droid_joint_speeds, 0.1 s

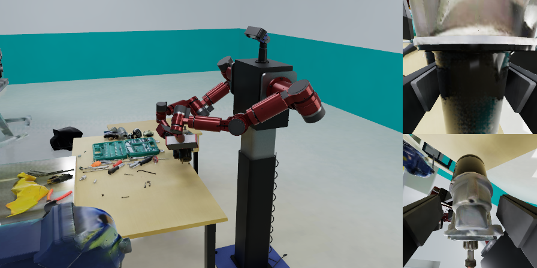R joints 147 -88 40 39 121 -66 -120, 444 -68 155, -8 98 -18, -86 -16 -48, 67. L joints -143 -114 116 -35 -57 86 77, 428 19 157, -35 -68 -64, -92 38 11, 61. Camera 941 1681 872, -32 -88 -34, -94 34 0

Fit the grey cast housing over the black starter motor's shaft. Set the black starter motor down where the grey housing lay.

[0.04, 0.11, 0.03, 0.02, 0.02, -0.09, 0.01, 0.15, 0.00, 0.02, 0.07, 0.00, -0.07, -0.03, 0.00, 0.73]
